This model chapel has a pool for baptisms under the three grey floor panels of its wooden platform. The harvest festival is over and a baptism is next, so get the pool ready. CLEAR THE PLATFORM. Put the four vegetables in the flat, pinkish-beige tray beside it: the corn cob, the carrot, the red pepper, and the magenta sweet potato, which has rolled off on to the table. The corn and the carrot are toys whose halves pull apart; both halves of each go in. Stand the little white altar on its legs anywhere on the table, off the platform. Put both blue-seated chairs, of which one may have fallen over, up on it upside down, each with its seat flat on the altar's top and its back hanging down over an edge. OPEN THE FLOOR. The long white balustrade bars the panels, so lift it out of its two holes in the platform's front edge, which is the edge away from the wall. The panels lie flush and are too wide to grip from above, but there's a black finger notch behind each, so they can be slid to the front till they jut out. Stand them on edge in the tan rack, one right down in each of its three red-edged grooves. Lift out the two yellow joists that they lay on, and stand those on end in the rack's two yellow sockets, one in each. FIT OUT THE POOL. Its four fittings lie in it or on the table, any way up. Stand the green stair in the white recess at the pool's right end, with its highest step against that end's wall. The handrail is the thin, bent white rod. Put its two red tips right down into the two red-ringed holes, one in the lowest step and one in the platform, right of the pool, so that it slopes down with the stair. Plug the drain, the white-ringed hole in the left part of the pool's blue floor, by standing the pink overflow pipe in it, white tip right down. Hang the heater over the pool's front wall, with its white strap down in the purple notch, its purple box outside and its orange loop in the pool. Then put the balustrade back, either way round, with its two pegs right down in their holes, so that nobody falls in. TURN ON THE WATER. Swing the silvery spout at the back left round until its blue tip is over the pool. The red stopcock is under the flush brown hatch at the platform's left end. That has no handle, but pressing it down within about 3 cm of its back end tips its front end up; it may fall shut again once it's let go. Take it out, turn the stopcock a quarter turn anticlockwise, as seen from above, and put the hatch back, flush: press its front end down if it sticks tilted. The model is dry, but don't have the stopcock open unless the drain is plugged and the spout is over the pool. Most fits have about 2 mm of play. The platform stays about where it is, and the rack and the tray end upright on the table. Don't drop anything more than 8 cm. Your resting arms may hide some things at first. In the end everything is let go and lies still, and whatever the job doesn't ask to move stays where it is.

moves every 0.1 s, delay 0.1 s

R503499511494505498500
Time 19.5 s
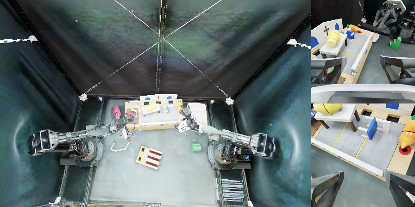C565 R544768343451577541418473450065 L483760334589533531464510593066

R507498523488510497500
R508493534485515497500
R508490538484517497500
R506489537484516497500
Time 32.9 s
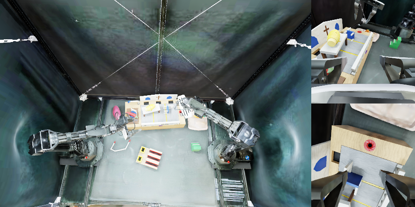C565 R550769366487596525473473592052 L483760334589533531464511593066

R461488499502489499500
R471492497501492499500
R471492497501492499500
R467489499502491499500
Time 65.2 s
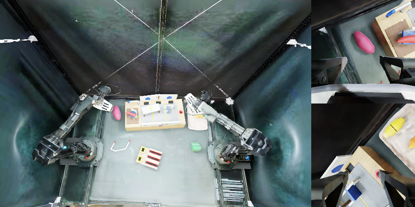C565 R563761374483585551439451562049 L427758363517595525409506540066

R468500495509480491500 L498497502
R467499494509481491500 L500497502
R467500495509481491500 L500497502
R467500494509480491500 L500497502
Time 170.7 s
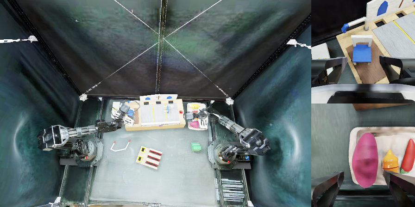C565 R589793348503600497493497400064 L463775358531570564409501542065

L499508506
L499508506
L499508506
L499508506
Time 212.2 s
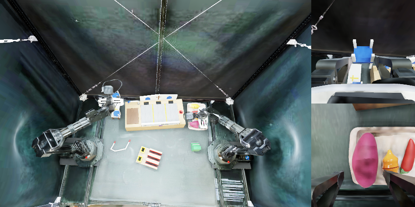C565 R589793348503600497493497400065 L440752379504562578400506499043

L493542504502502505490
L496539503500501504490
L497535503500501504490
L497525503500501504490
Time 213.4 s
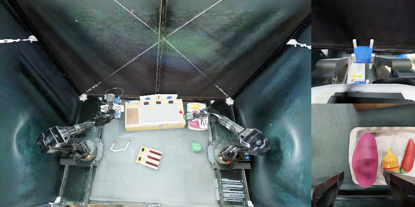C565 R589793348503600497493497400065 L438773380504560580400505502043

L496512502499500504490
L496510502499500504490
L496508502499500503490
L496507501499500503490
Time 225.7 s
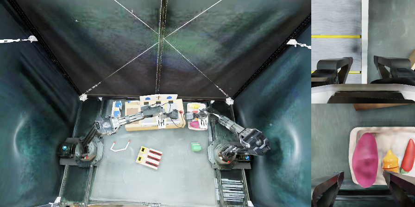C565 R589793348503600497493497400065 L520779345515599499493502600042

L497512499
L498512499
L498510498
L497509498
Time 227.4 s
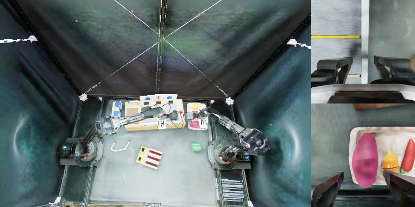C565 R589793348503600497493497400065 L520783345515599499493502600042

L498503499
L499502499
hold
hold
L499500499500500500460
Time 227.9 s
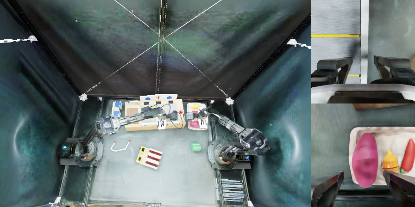C565 R589793348503600497493497400065 L519784345514599499493502600042

L499500500500500500460
L499501500500500500473
L500499501500499500493
L500500500500499500493
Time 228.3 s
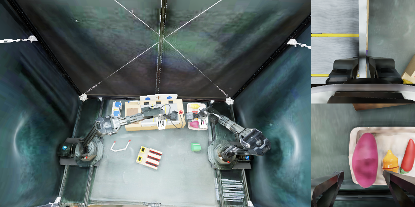C565 R589793348503600497493497400065 L519784345514599499493502600009

L500499500500500500493
R505484507500503500500 L500479500
R512468513500507499500 L500460500
R516455520501510500500 L497443499
R518450522502510501500 L494435498
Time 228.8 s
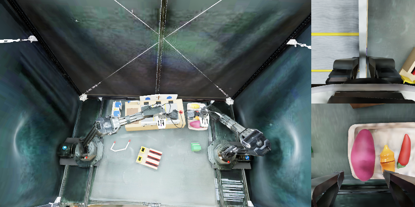C565 R591787350504600496489496401065 L518778344512599498493503600009

R517449522502510501500 L486431497500497498493
R518450522501510501500 L481426496501496497493
R517450521501510501500 L475435499501489496493
R517450521502510501500 L470446504501482496493
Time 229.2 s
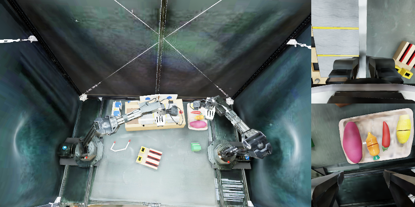C565 R597771357504600495476496403065 L514759343511599498490503599009

R511466514501506500500 L469464509501477497493
R505483508501503500500 L468479514501476498493
R501495504 L470488514501476498493
R500497503 L471491515501476498493
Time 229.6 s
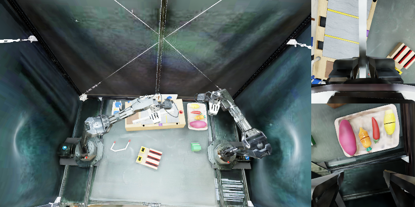C565 R600761361503600496470497405065 L505749344512599501466503594009

R500498503 L472492514501476498493
R500498503 L472493514501476499493
R500498503 L472494514501476499493
R500498503 L471494514501476499493
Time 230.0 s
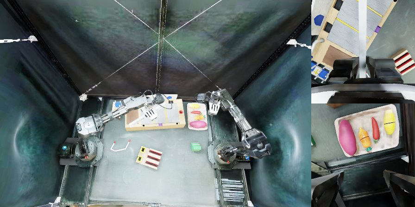C565 R600761361503600496470497405065 L496748348511599505441503581009

R500498503 L472494514501476499493
R500498503 L471494514501476499493
R500499502 L472496514501476499493
L472496513501476499493
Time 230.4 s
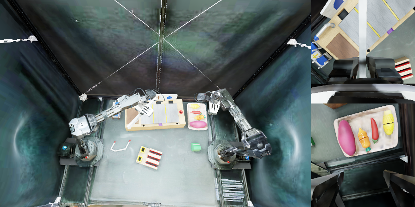C565 R600761362503600496470497405065 L487748351509599508421502561009

L471496514501476499493
L471496514501476499493
L471497514501476499493
L471497514501476500493
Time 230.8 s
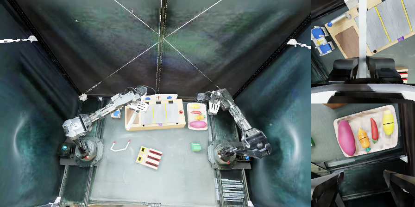C565 R600761362503600496470497405065 L478748354507599511407502537009

L471498514501476500493
L471497513501476500493
L471499513501476500493
L471501513501476500493
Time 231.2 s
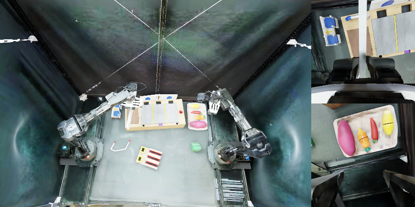C565 R600761362503600496470498405065 L469747357504599513400502509009

L472515513501478501493
L475526511501480500493
L481525509501485500493
L488528507501491500493
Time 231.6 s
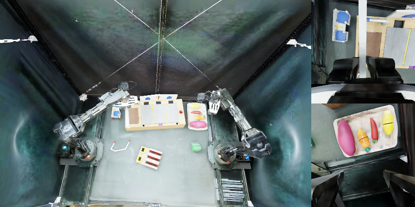C565 R600761362503600496470498405065 L461753360500599514401502485009

L493534505500495500493
L495541504500497501493
L495530504
L496529504
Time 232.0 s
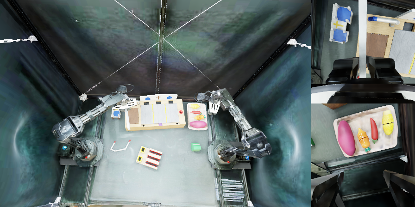C565 R600761362503600496470498405065 L459764360500599514402503480009

L496530504
L496531504
L496528503
L496518504
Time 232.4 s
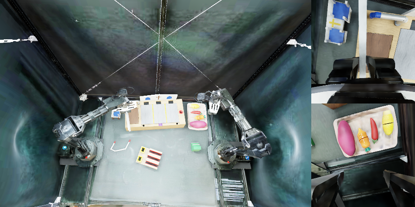C565 R600761362503600496470498405065 L459772360500599514402503480009

L496515504
L497515504
L496516503
L496515503
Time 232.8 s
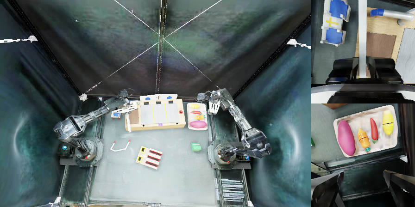C565 R600761362503600496470498405065 L459777360500599514402503480009

L496513503
L496513504
L496513504
L496511503
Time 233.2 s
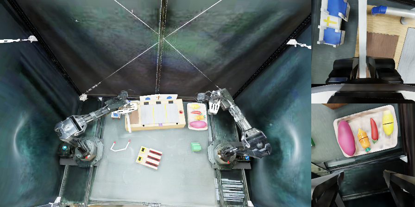C565 R600761362503600496470498405065 L459780360500599514402503480009

L496508503
L496505503
L496505503
L496505503
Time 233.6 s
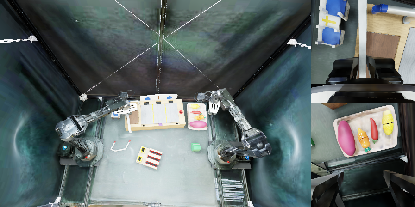C565 R600761362503600496470498405065 L459781360500599514402503480009

L496505503
L496505503
L497503503
L497502502
L498501501
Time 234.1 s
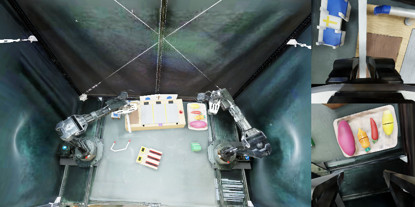C565 R600761362503600496470498405065 L458782361499599514402502479009

L499501501
L498501502
L499501501
L499501501
L499501501
L499501501
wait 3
L499501501500500500521
L499501501500500500521
L499500500500500500516
hold
hold
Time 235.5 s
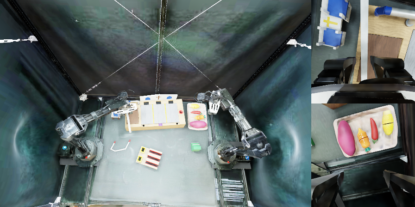C565 R600761362503600496470498405065 L458782361499599514402502479028

hold
hold
R487502506503498500489 L500486499
R473504511505496500489 L500474496
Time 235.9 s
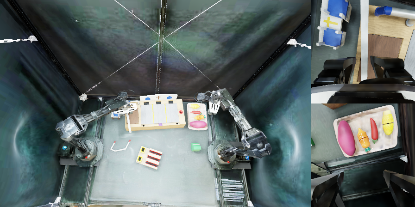C565 R600761362503600497469498405063 L458782361498599514402501479028

R461506516507493500493 L502462496
R471504511506494500500 L505469498
R472503513506495500488 L505481499
R468503515507495500488 L506490499
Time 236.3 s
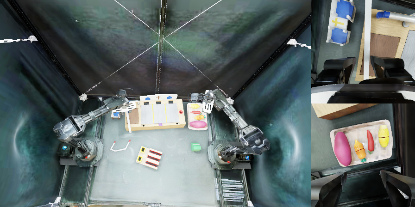C565 R591763366504600503475504403052 L457775360497599513403500477028

R460505517508493499493 L506492499
R470502511506495500500 L505492499
R471502512506495500488 L505492499
R468502515507495500488 L505492499
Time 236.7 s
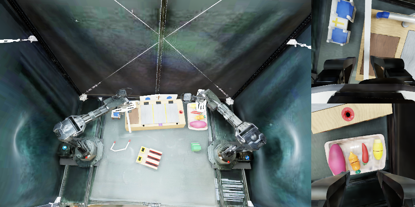C565 R580765370505599510480511403041 L457774360497599513403500477028

R460504517509493500493 L505492499
R470502511506495500500 L505493499
R470501512506495501488 L506493500
R467502515507495500488 L505494500
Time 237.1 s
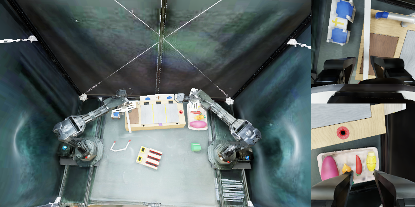C565 R570767375505598517486517403030 L457774360497599513403501478028

R460503517509493500493 L504495499
R469500510507495501500 L503496499
R470499511507495501489 L503496500
R467500515507495501489 L503496500
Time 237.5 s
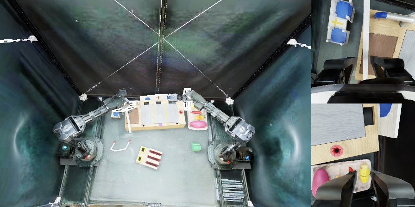C565 R560770379504597524492525403019 L457773360498599514403501478028

R460502517509493500493 L503496499
R470499511506495501500 L503496499
R470499510507495501491 L503496499
R470500513507496501491 L503496499
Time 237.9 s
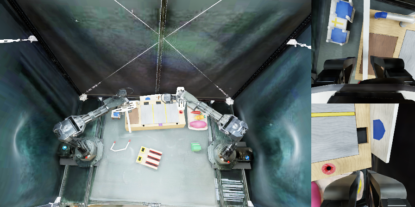C565 R550772384503595531497531405005 L457773360498599514403501478028

R469500513507495501500 L503496500
R470500509506495501500 L503496500
R480497506505497501500 L503496500
R487500504504498501500 L503496499
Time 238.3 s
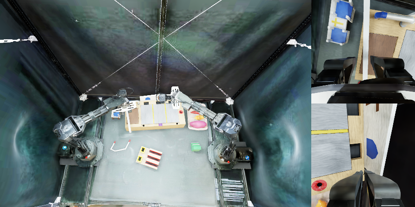C565 R542774388503593536502536407000 L457773360498599514403501478028

R490502503503499502500 L503496500
R491503503503499502500 L503496499
R493503502502499502500 L503496500
R494504500 L503496500
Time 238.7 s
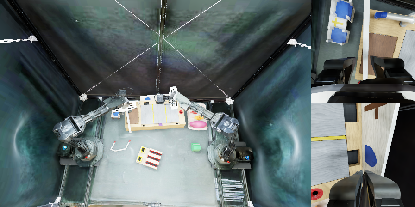C565 R539777389502592538502538408000 L457773360498599514403501478028

R494505499502498501500 L503496500
R495505499 L503496499
R495507498 L503496500
R497504498 L502497500
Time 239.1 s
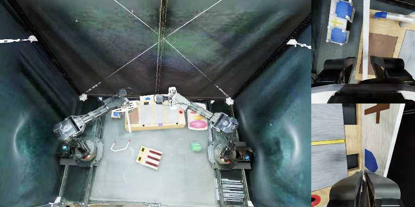C565 R538779390501592540503540408000 L457773360498599514402501478028

R498501497 L502497500
R498499497 L502497500
R498499497 L502497499
R498498497 L502497500
R499498496 L503497500
R498498497 L502498500
R498498497 L501498499
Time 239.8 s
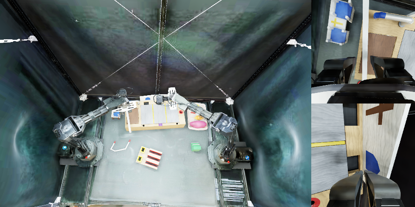C565 R537780390501592540503540408000 L458773360498599514402502478028

R498497497 L501498499
R498498497 L502498499
R498498497
R498498497
R498498497
R498498497
R499498497
R499497498
R500496499
